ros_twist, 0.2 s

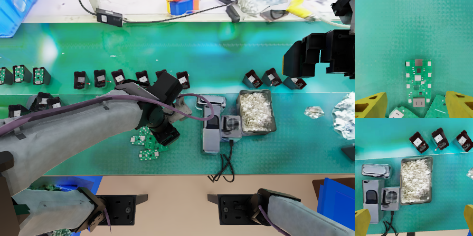R 274 -275 306, 47 -1 -89, -2 -100 0, 94. L 240 36 42, 11 -17 -98, -82 -57 1, 57. Camera 57 -3 561, 40 0 -92, 0 -100 0

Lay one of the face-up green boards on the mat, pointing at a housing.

right_twist: {linear: {x: 0.000, y: 0.000, z: 0.000}, angular: {x: 0.00, y: 0.00, z: 0.00}}
right_gripper: {position: 0.094}
left_twist: {linear: {x: -0.006, y: 0.002, z: -0.031}, angular: {x: 0.00, y: 0.00, z: 0.00}}
left_gripper: {position: 0.056}
